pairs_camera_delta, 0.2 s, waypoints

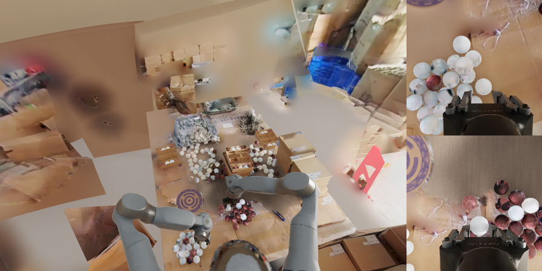R 161 469 1257, -4 71 70, 96 -16 21, 36. L -2 637 1137, 2 70 71, 99 7 -10, 41. Camera 1310, -2 -71 -71

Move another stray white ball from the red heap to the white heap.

R: position x=-8 y=+5 z=-9 rotation rx=-0.3 ry=-1.1 rz=+1.1 grip=-12 | L: position x=-4 y=-1 z=-6 rotation rx=+0.0 ry=+0.3 rz=+0.3 grip=+1
